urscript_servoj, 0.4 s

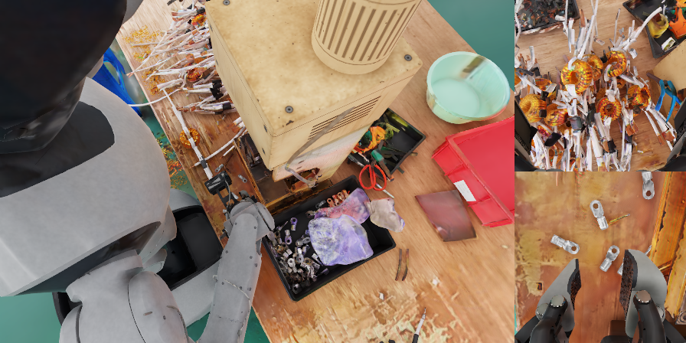R joints -82 -54 47 -116 -74 -44 59, 235 -49 72, 6 46 -88, 99 7 10, 35. L joints 79 -54 -113 -125 37 -6 -75, 461 347 411, 81 -22 -55, -26 -96 0, 121. Camera 180 -269 996, 16 29 -94, 88 -48 0
servoj([-1.4264, -0.9509, 0.8259, -2.0240, -1.2870, -0.7686, 1.0229]) # right
rq_move(180) # right
servoj([1.3727, -0.9344, -1.9637, -2.1846, 0.6406, -0.1041, -1.3171]) # left
rq_move(0) # left

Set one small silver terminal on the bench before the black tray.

servoj([-1.2847, -0.9821, 0.6774, -1.9435, -1.2676, -0.7776, 1.0531]) # right
rq_move(212) # right
